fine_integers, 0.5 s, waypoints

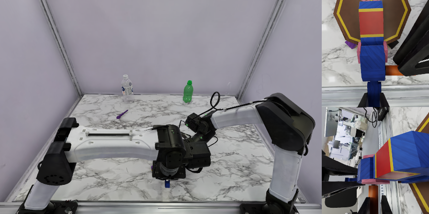R 148 -69 118, -61 74 -28, 41 -1 -91, 11. L 101 -29 127, 29 0 -96, -3 -100 -1, 16. Camera -174 1 659, 77 -1 -64, 0 -100 1
14751,-6912,11821,-16358,-8925,2564,1057,10051,-2866,12707,-30977,482,-4644,1586

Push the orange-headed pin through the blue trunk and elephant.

14845,-6850,11786,-16442,-8977,2535,0,10042,-2861,13195,-31037,513,-4620,0
